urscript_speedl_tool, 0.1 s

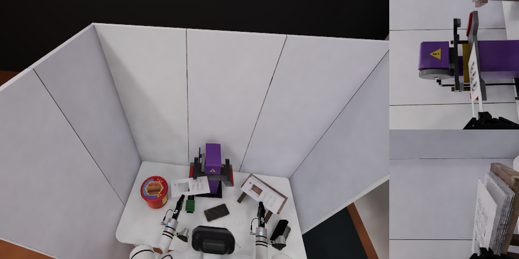R 395 1085 434, 21 -1 98, 0 100 1, 2. L -54 1064 463, 32 0 95, 0 100 0, 2. Camera 1319, 1 73 68, 100 -1 0

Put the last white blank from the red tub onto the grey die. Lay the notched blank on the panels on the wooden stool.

speedl(in_tool([-0.012, -0.007, 0.005, 0.02, -0.03, -0.01]), a=5) # right
rq_move(255) # right
speedl(in_tool([0.221, -0.001, 0.104, 0.01, 0.44, -0.02]), a=5) # left
rq_move(255) # left
